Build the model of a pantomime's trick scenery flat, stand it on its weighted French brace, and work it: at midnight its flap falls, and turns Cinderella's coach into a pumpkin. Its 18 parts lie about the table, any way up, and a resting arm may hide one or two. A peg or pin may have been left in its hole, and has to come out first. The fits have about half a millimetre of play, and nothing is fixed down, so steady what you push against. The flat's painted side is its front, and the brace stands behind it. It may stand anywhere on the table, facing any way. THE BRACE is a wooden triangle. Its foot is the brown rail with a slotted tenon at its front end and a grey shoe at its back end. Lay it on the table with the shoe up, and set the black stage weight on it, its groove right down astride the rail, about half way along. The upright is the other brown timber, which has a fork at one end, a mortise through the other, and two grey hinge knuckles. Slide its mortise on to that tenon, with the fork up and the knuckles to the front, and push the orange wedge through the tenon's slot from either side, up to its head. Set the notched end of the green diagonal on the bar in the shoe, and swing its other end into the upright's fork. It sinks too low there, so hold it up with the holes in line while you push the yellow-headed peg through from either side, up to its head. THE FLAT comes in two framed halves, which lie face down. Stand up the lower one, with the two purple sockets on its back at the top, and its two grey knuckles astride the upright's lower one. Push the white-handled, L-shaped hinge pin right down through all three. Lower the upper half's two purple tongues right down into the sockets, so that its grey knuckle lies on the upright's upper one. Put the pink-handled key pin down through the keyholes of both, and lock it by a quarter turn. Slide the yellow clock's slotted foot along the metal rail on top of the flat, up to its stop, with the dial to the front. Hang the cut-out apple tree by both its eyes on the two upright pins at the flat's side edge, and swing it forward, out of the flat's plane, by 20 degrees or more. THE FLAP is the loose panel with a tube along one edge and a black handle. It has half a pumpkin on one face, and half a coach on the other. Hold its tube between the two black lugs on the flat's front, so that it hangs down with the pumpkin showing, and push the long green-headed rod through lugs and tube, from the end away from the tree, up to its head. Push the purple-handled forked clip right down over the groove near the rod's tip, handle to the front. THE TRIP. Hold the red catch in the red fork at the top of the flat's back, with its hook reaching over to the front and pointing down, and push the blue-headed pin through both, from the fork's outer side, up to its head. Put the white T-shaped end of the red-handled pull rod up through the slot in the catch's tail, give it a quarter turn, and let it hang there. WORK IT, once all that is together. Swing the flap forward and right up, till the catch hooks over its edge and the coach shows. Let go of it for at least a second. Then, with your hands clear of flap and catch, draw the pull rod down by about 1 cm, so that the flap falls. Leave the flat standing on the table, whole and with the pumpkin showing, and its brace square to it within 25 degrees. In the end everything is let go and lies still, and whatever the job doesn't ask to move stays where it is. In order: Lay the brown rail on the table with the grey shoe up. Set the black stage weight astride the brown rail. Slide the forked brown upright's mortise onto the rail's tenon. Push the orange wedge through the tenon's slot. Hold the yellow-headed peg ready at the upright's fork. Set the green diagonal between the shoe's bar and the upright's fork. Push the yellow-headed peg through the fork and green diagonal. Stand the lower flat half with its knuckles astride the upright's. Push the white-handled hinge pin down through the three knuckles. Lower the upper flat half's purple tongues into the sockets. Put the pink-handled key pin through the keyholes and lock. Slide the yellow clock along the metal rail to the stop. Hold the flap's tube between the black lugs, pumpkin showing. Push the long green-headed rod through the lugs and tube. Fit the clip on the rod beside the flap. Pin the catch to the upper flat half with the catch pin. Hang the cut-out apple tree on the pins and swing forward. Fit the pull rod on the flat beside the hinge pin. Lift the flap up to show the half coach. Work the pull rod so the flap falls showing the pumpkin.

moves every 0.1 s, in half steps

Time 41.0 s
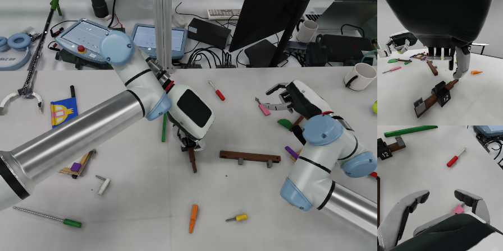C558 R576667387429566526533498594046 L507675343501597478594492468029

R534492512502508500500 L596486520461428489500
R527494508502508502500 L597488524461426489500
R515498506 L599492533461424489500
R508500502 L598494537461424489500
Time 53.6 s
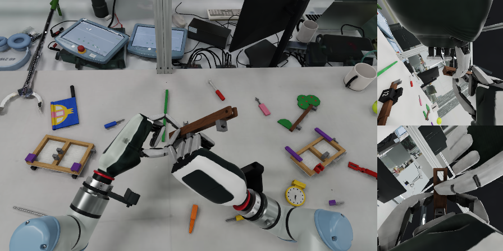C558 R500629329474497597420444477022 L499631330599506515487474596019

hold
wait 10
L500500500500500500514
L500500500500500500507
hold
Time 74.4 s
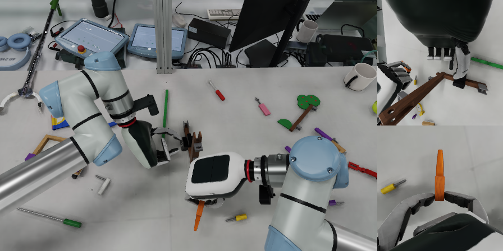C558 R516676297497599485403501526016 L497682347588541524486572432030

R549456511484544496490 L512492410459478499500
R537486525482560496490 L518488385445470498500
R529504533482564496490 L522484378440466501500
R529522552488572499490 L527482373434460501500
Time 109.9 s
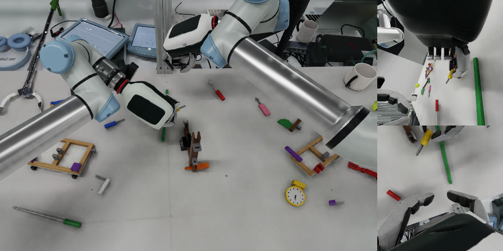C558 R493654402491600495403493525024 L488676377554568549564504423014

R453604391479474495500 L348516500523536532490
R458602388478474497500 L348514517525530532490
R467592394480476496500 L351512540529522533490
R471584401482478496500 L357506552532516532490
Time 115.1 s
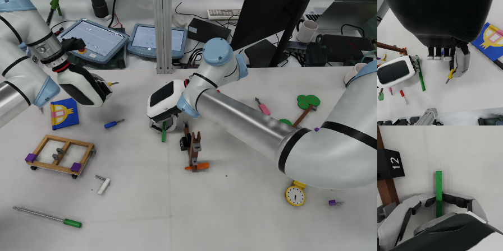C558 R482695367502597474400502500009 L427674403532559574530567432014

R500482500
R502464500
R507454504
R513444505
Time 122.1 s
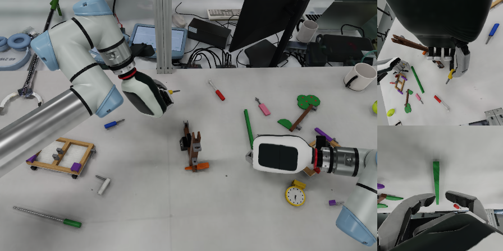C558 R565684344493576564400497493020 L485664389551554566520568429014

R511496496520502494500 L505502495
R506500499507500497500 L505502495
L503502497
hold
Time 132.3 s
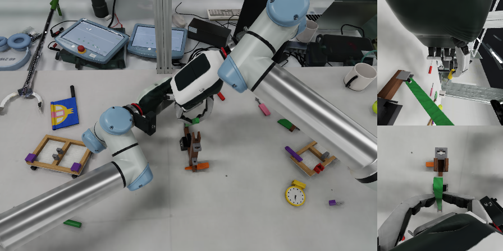C558 R508648349505597475402500481009 L512660387599491487516534593014

L497514479559542548490
L491514475559544548490
L481512475559544548490
L474512478559544546490
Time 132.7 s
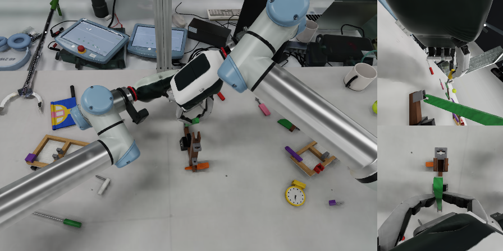C558 R508648349505597475402500481009 L510662382588530464536506593014

L468506480560544542490
L461504483560546542490
L446504492562546541490
L443498497565546537490
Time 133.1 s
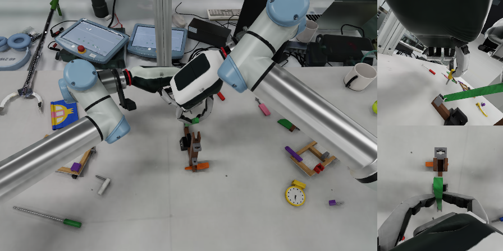C558 R508648349505597475402500481009 L503664379563566460563486576014

L439494507566546534490
L436492510565546531490
L436486518566548527490
L439480523566550525490
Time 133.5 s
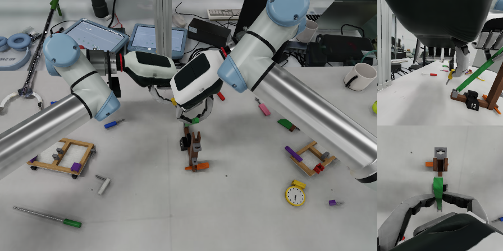C558 R508648349505597475402500481009 L491663381538590478586474544014

L446474529567550521490
L448470531565550519490
L458466531562548516490
L466462531557544513490
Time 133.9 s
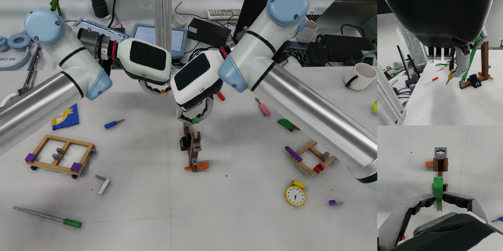C558 R508648349505597475402500481009 L483658386524597507597475504014

L477462528551542510490
L482462527547540509490
L488460526548540507490
L489460528546540506490
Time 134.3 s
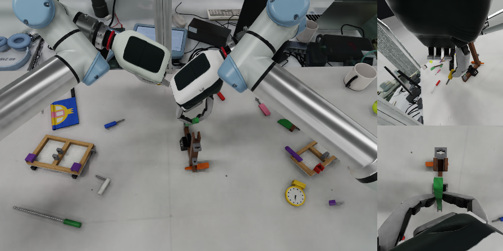C558 R508648349505597475402500481009 L480651390524592530595484472014

L494454527548544505490
L498450528550546507490
L499442531556550507490
L505434534558556507490
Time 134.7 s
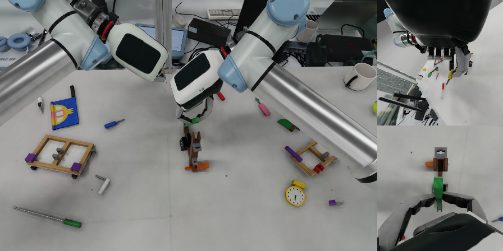C558 R508648349505597475402500481009 L480643395533580550582502442014

L507428534560560506490
L508426535560560507490
L508424537562560508490
L510418539561562510490
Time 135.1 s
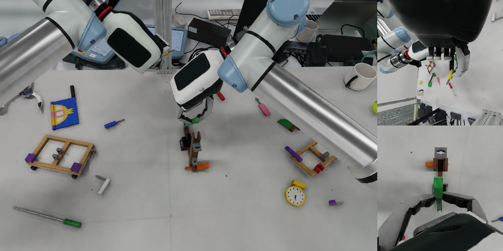C558 R508648349505597475402500481009 L481630402552560561554533422014

L506418546561562512490
L505416550559560513490
L499440567553546518490
L497462577546536523490
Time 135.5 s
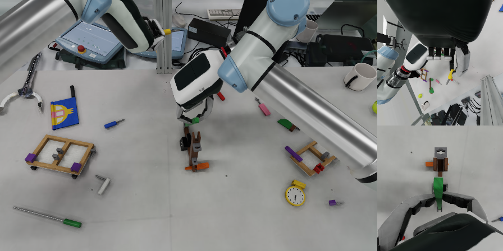C558 R508648349505597475402500481009 L482617412568544558521564426014

L499540557522510521490
L505600530502494519490
L510652490485482513490
L509658471481484512490
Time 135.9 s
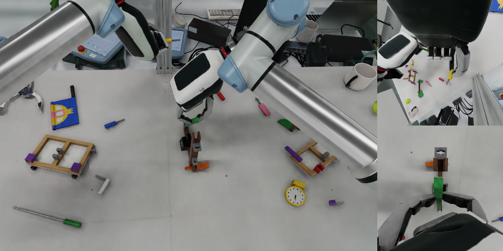C558 R508648349505597475402500481009 L483634416561551561515568428014

L515652450479488510490
L509656443479488512490
L509652432479490512490
L508648428481492512490
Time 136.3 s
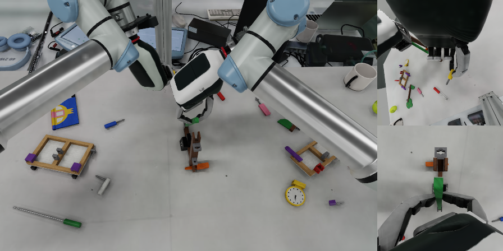C558 R508648349505597475402500481009 L486661406553562557516559421014

L502634429483494511490
L501622433485496511490
L498596444488496508490
L500578453490496508490
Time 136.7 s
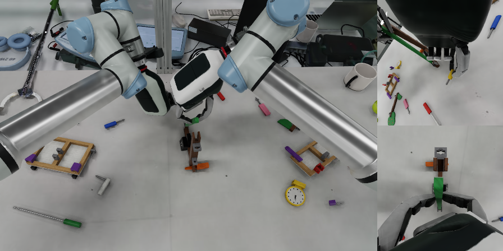C558 R508648349505597475402500481009 L486681395548570553515553417014

L503548468493498505490
L498542473493498505490
L501520486
L504508493
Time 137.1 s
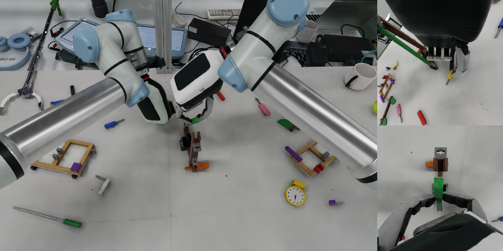C558 R508648349505597475402500481009 L486688390546573551515550415014

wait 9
R500502500
hold
R500502502
R498502502500500498496
hold
hold
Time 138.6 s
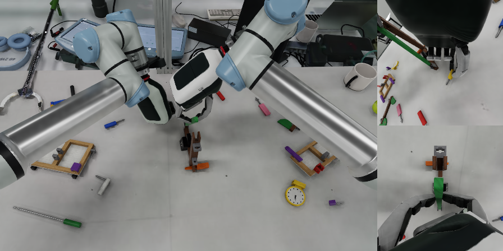C558 R507648349506597476402501481009 L487688390546573551515550415014

R498504498
R500506500
R500508502
R499508504
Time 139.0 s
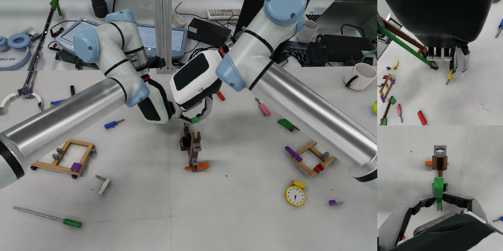C558 R507648349506597476402501481009 L487688390546573551515550415014

R499508504
R497508505
R497508505
R497506503
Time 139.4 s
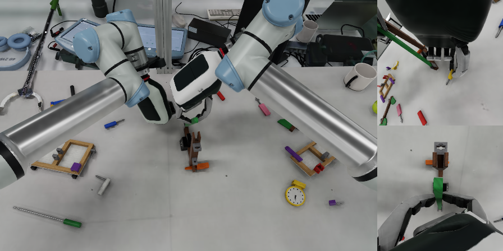C558 R507650350506597475402501481009 L487688390546573551515550415014

hold
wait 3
R497506503498500498496
R496512507
R496516509
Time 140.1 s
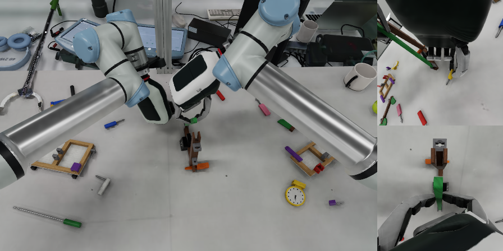C558 R507652351507597475402502481009 L487688390546573551515550415014

R496516507500500498496
R497508505
R500506502
R502504500
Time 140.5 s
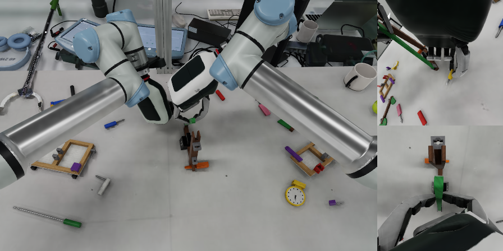C558 R506653352507597475402503481009 L487688390546573551515550415014

R502504500
R504504501
R504504501
R504504501
R504504501
R504504501
R504504501
R504504501
R504504501
R504504501
R503506503
R503506503498498500496
R503508505
R503506505
R503504505
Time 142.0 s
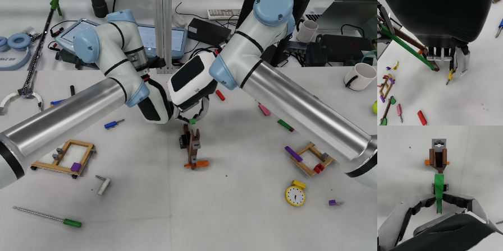C558 R506653352508596474402503480009 L487688390546573551515550415014

R503504503
R503502503
R503502503
R503502503
R503502503
R503502503
R503502503
R503502503
R503502503
R504502501
R504502501
R503502503
R504500499 L490494498502502500490
R505498497 L482490496
R505498497 L461484489505506503490
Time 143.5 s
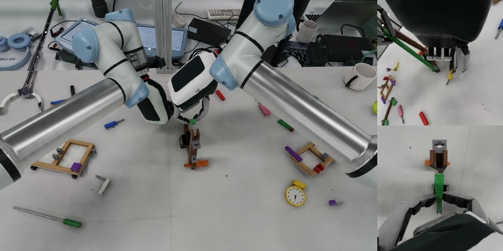C558 R506653352508596474402503480009 L486686389547572551514551415014

L442480485507508504490
L432482464513516507490
L433488450515520507490
L442500431520526511490
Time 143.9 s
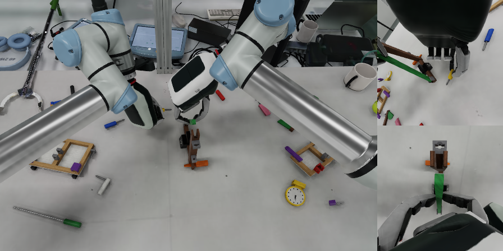C558 R506653352508596474402503480009 L476683382549570552503558419014

L453510418524530512490
L469510413530532511490
L475506412533532509490
L493492414537532506490
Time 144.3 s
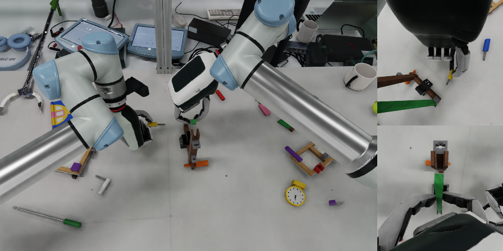C558 R506653352508596474402503480009 L471683367556563554483572433014

L501484414542532503490
L526456414550528495490
L541434411556526490490
L558406417553520481490
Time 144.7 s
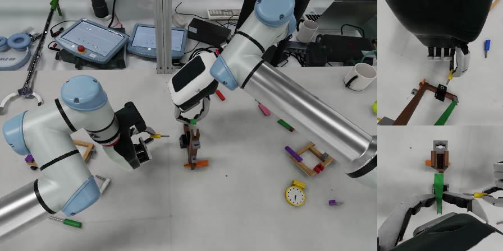C558 R507653352508596474402503480009 L477674351568542560477590463014

L560396425550514479490
L551396440541506474490
L543398446534504475490
L528416459523502479490
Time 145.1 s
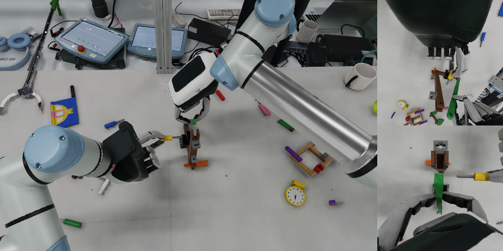C558 R507653352508596474402503480009 L487655340576515563490599488014

L522428466518500484490
L511452478511498488490
L506466485508500492490
L499486494
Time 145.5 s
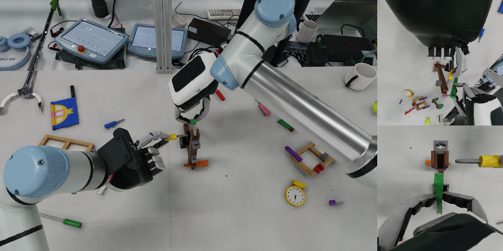C558 R507653352508596474402503480009 L489646335577505564498600495014

L498494498
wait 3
R500502500
hold
R500502498502500502496
hold
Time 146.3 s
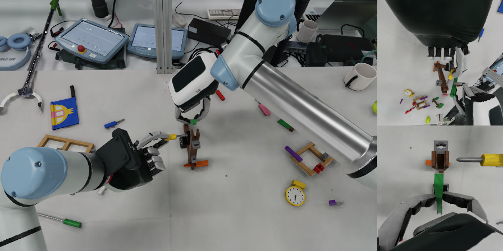C558 R507653352507596475402502480009 L489646335577504564498600496014

R500502498
hold
R498502498502498500496
R499502496
hold
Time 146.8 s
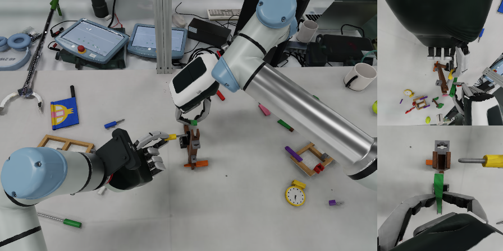C558 R507654352507597476402502480009 L489646335577504564498600496014

hold
R500502498502500500496
R501502496
R501504496504500501496
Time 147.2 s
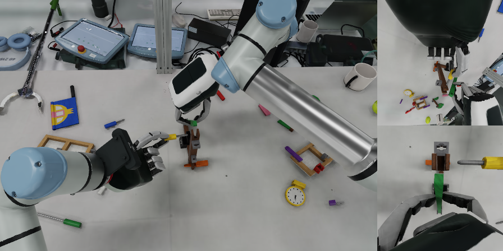C558 R507654351507597477402502480009 L489646335577504564498600496014

R501504496
R500504498
R500502498502500500496
R502502498
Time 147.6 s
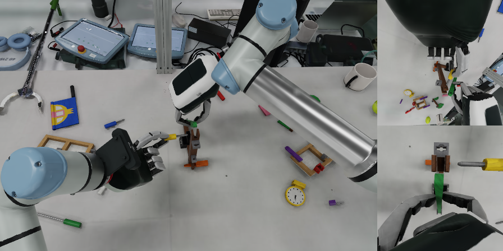C558 R507654351507597478402502480009 L489646335577504564498600496014

R503502497504500501496
R501502496
R501504496504500501496
R501504496504502501496
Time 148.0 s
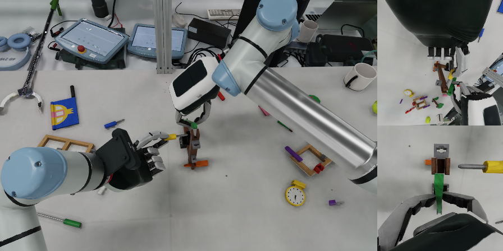C558 R507655350506598480402502480009 L489646335577504564498600496014

R501504494506500501496
R501504494506500501496
R501506494506500501496
R501506494506500501496
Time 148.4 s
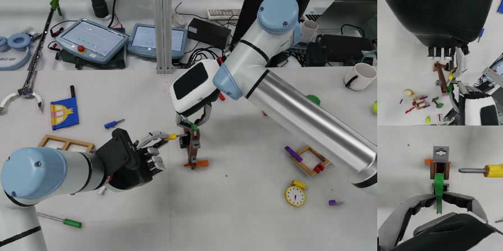C558 R507655349505598483402502480009 L489646335577504564498600496014

R501508494508500502496
R503508495508500502496
R503508495508500502496
R501508494506500499496
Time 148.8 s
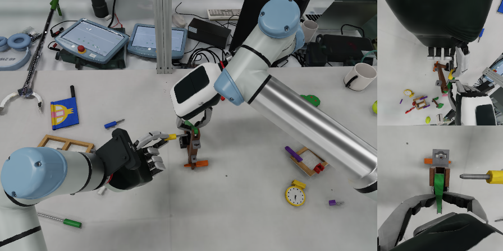C558 R508657348505599487402502480009 L489646335577504564498600496014

R501506496
hold
hold
hold
R500498502 L503496503500502502490
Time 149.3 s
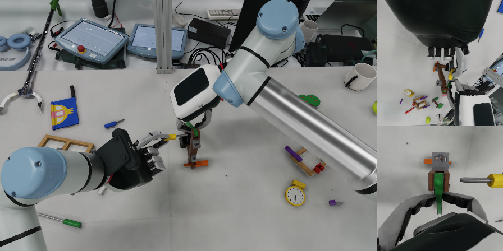C558 R508657348505599488402503480009 L489646335577504564498600496014

R500496502 L509494506499506506490
L513492505499506504490
L516496504
L508502502
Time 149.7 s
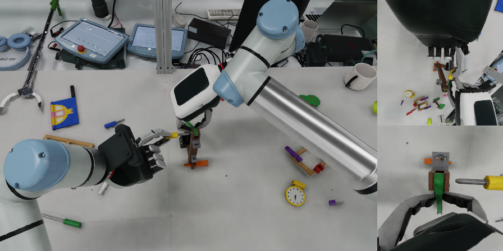C558 R508657348505599488402503480009 L491645336578506562496600496014

L506500499
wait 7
L502500500
L504500501
L503500503
L503502503500500502490
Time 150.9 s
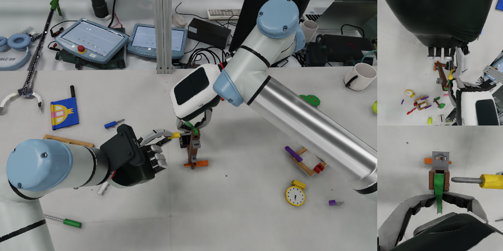C558 R508657348505599488402503480009 L492645336578506562496600496014

L503504503
L503506505
L503506505
L505506505
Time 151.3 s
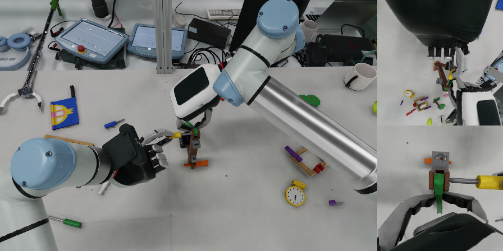C558 R508657348505599488402503480009 L492645337578507562495600496014

L505504503
L503502503
L504500501
L504500501
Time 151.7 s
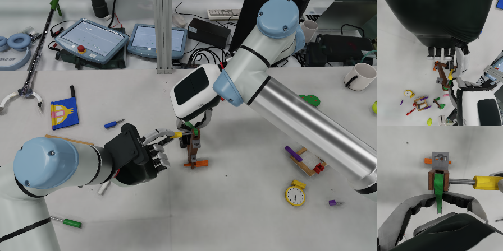C558 R508657348505599488402503480009 L493645337578506562495600496014

L506500501
L506500501
L504500501
hold
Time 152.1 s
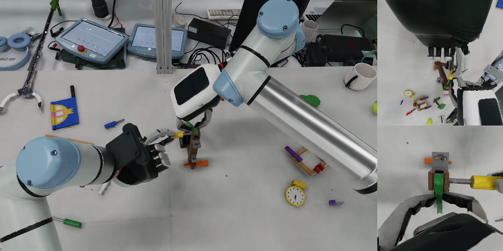C558 R508657348505599488402503480009 L494645337578507562495600496014

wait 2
L508500502
L516500504
L516500504
L506500499
L500500500
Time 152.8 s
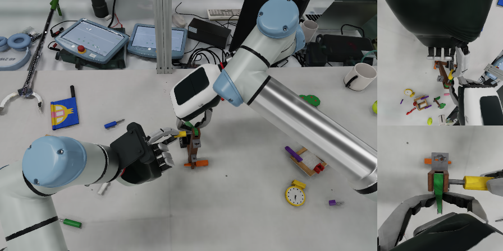C558 R508657348505599488402503480009 L496645338578506562495600496014

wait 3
R500500500498500502514
R500500500498500502508
hold
R504502501
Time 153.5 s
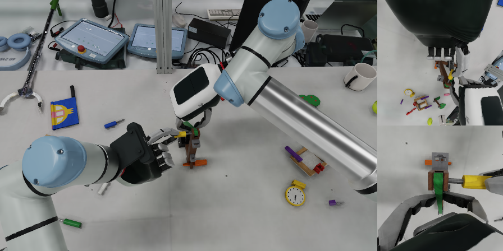C558 R507657348504599488402502480011 L496645338578507562495600495014

hold
hold
hold
hold
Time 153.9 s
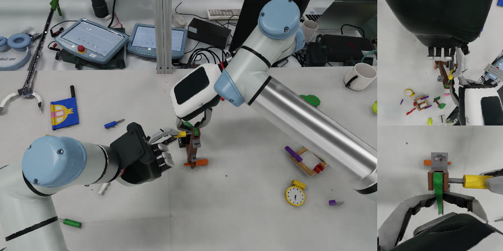C558 R507657348504599487402502480011 L496645338578507562495600495014

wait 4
L508500502
L514500503
L522500503
L524500501500498498490
L524500501
